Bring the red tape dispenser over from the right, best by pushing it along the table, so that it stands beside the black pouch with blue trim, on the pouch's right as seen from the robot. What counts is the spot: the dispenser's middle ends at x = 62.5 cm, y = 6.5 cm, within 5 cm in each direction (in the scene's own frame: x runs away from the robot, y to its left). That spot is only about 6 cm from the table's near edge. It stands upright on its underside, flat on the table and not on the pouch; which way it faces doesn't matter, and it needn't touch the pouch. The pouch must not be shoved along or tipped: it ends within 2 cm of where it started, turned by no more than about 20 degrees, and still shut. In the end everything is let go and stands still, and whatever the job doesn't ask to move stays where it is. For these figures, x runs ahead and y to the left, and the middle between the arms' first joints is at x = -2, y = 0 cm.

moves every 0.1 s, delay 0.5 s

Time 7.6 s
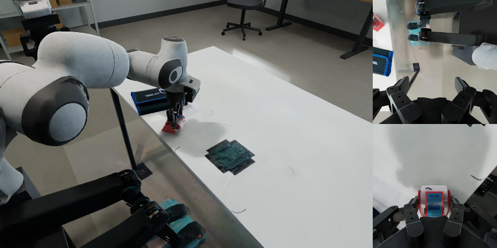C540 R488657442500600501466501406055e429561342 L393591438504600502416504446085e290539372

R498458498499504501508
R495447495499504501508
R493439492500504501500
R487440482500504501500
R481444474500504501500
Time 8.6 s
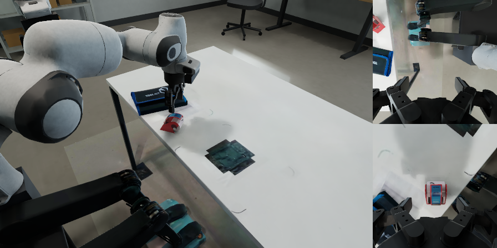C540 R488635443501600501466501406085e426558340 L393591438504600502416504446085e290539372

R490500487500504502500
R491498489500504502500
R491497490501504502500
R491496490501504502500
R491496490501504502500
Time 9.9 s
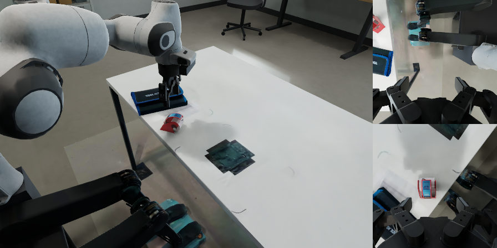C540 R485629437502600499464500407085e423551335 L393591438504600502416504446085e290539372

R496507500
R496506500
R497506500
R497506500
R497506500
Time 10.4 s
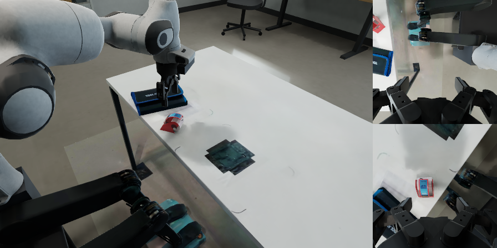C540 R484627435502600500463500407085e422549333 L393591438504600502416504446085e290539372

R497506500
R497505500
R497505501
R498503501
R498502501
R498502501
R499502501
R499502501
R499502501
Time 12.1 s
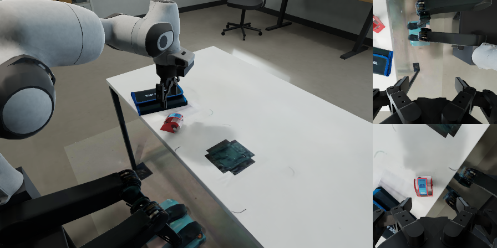C540 R483628435500600500463500407085e422549332 L393591438504600502416504446085e290539372

done
